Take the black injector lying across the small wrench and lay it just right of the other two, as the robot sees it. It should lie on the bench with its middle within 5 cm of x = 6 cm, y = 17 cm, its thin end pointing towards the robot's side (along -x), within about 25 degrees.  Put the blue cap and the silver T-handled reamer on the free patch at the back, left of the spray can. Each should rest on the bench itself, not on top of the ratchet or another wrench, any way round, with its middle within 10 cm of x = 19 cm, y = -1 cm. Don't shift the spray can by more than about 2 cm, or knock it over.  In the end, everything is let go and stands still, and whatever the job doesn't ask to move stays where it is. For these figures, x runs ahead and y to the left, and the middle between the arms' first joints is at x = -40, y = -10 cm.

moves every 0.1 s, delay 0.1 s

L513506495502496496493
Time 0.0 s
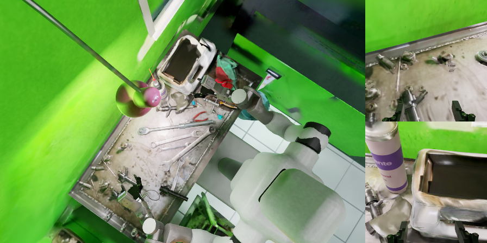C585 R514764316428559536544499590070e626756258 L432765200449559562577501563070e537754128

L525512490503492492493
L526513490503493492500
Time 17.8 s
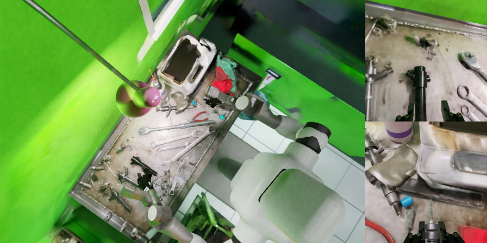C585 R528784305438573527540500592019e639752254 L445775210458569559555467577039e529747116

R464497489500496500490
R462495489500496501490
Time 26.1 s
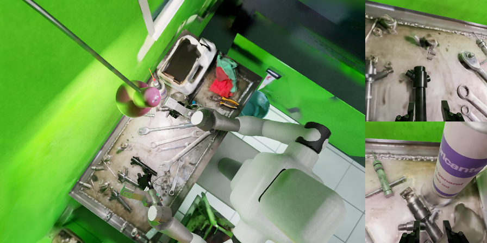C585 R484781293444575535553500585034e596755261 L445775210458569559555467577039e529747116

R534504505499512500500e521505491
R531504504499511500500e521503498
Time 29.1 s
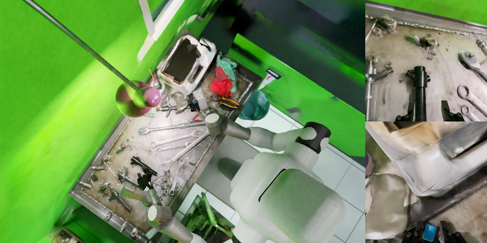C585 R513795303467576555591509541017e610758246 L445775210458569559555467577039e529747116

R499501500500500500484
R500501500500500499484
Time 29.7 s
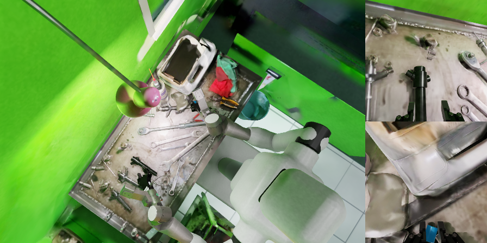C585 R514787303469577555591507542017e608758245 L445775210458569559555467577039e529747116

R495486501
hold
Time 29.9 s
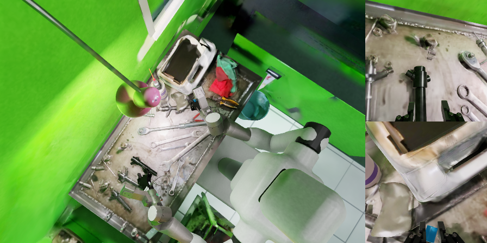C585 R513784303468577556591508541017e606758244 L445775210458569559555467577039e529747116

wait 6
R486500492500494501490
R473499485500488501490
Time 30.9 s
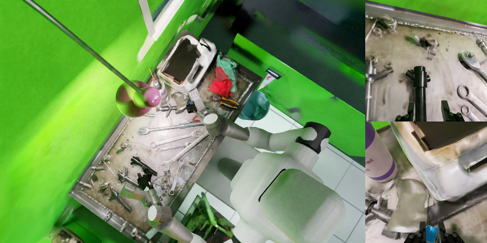C585 R506784299461577551586509551017e604758246 L445775210458569559555467577039e529747116

R468499485500485500490
R471499487501487500490
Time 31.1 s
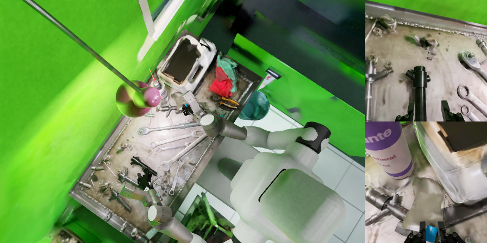C585 R498784295455577545578510561017e602757249 L445775210458569559555467577039e529747116

R472499487501487500490
R470499485501486500490
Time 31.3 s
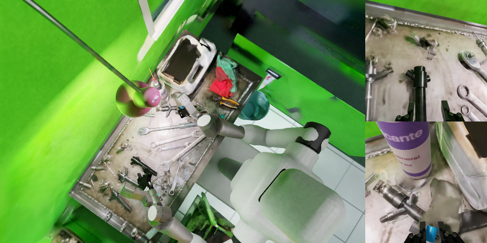C585 R494784293452577543574510566017e600757251 L445775210458569559555467577039e529747116

R472498487501488500490e487495527
R471499487501487499490e485493530
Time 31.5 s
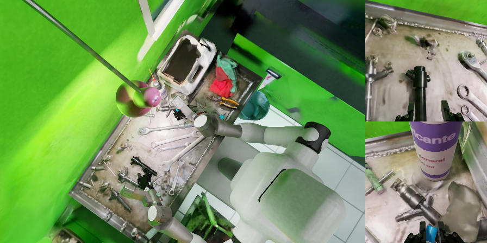C585 R486784288447577536566511575017e596756257 L445775210458569559555467577039e529747116

R470498488502486499490
R471498488502487500490
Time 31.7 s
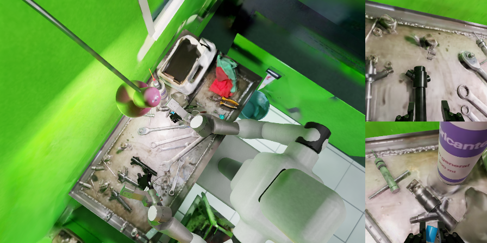C585 R480784285444577531558510581017e593754261 L445775210458569559555467577039e529747116

R471499487501487500490
R470500487501486500490e481485531
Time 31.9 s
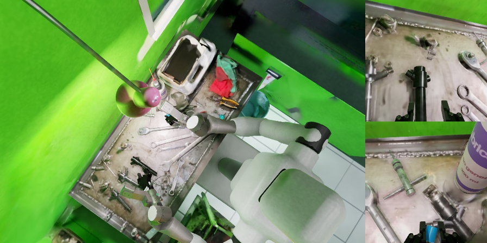C585 R475783282441577527552510585017e591753264 L445775210458569559555467577039e529747116

R472499489501488500490e481483532
R478505495503491499490
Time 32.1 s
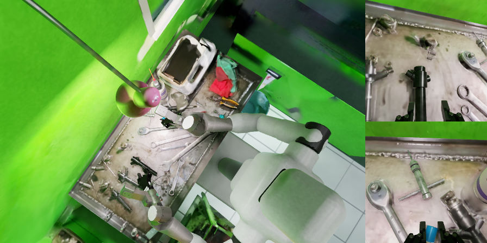C585 R469784278439577520543511589017e587750269 L445775210458569559555467577039e529747116

R482511495502493500490
R487514496501495500490
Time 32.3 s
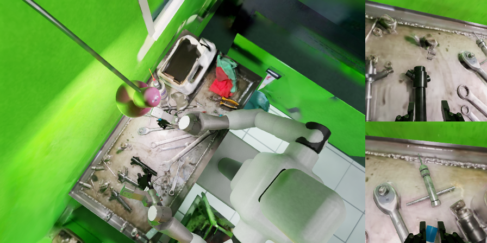C585 R464786276437576516536510593017e584747274 L445775210458569559555467577039e529747116

R493509500501497499490
R497509502e497494509
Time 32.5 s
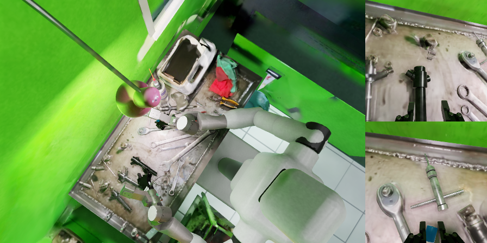C585 R462787275437576515535510593017e582747275 L445775210458569559555467577039e529747116

R498510501e498495508
R500512502
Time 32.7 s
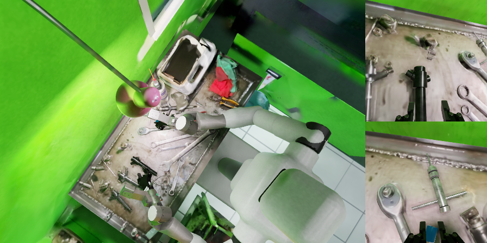C585 R461790275437576515534510593017e582746276 L445775210458569559555467577039e529747116

R500509501
R500508502
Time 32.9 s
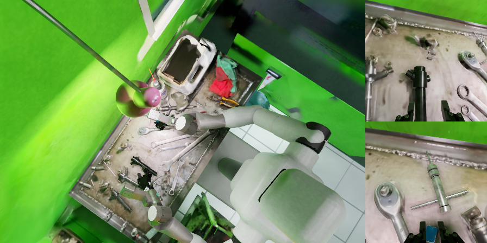C585 R461791275437577515534510594017e582745277 L445775210458569559555467577039e529747116

R499508501
R499508501
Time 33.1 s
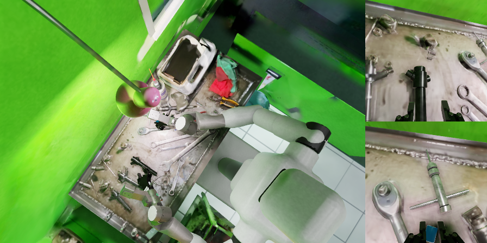C585 R461793275437577515534510593017e581745276 L445775210458569559555467577039e529747116

R500507500
R500504500
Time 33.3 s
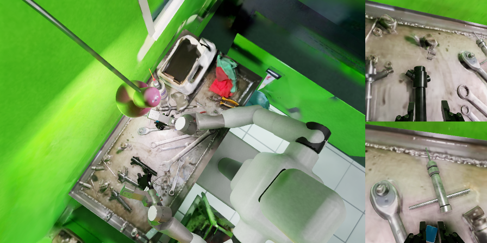C585 R461794275437577515534509593017e581745276 L445775210458569559555467577039e529747116

hold
hold
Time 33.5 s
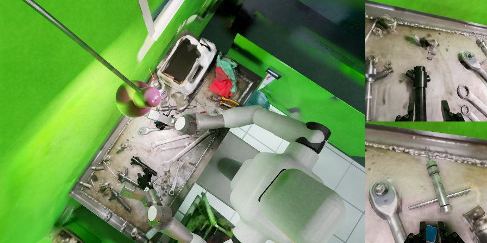C585 R461795275437577515534509593017e581745276 L445775210458569559555467577039e529747116

hold
R500500500501500500514
R501500500501500500510
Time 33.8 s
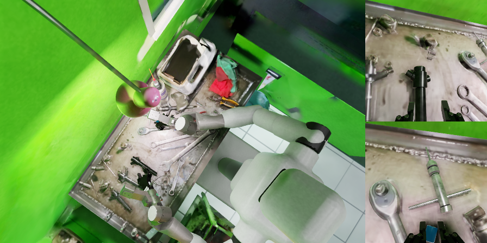C585 R461795275437576515534509594018e581745276 L445775210458569559555467577039e529747116

R501501500500500500508
hold
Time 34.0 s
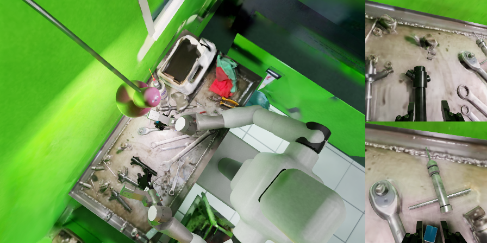C585 R461795275437576516534509594026e581745276 L445775210458569559555467577039e529747116

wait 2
R506482500
R511464499
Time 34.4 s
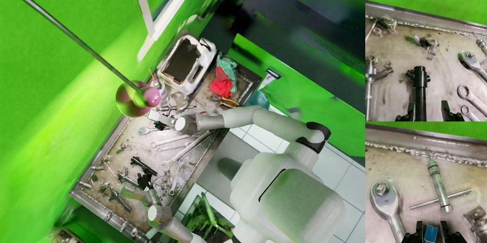C585 R462793275438577516534508594026e582746276 L445775210458569559555467577039e529747116

R515454496
R520456494
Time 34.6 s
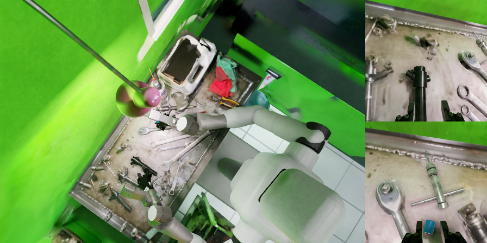C585 R464786275438577516534508594026e583746276 L445775210458569559555467577039e529747116

R513475496
R503491498e502499504
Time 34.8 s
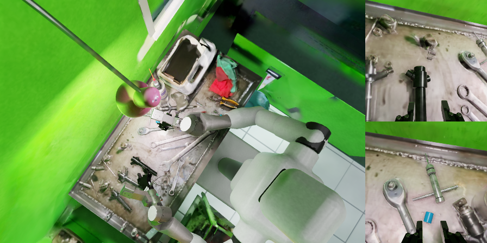C585 R468778274438577516534508594026e585747275 L445775210458569559555467577039e529747116

Re500498505
R500499502
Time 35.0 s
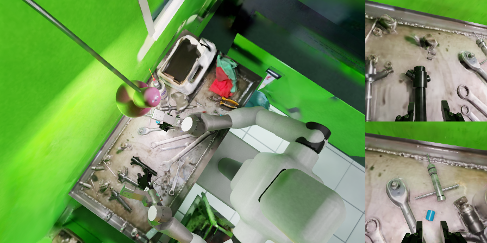C585 R468778273438577515534509594026e585747276 L445775210458569559555467577039e529747116

hold
hold
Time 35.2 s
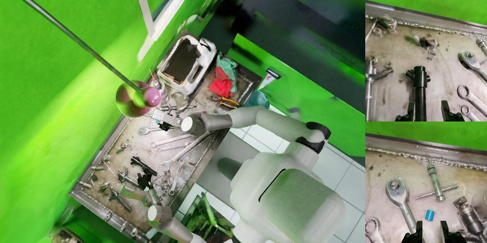C585 R468778273438577515534509594026e585747276 L445775210458569559555467577039e529747116

hold
hold
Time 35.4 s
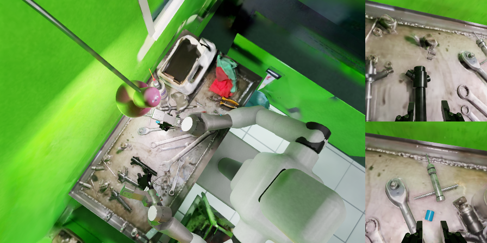C585 R468778273438577515534509594026e585747276 L445775210458569559555467577039e529747116

hold
hold
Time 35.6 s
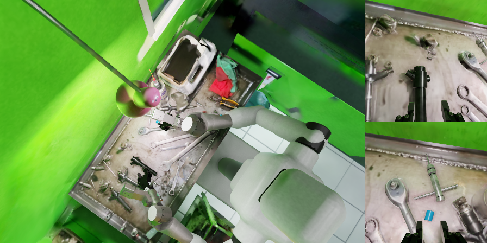C585 R468778274438577515534509594026e585747276 L445775210458569559555467577039e529747116

hold
hold
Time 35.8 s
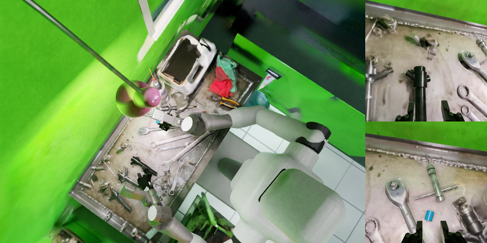C585 R468777274437576515534509594026e585747276 L445775210458569559555467577039e529747116

hold
hold
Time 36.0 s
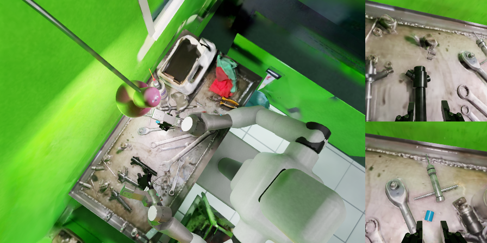C585 R468777274437576515534509594026e585747276 L445775210458569559555467577039e529747116

hold
hold
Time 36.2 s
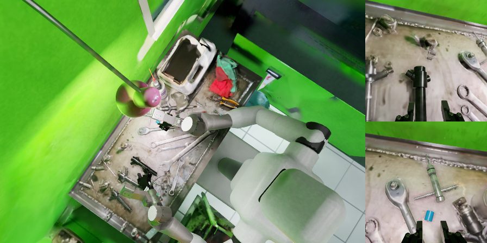C585 R468777274437576515534509594026e585747276 L445775210458569559555467577039e529747116

done
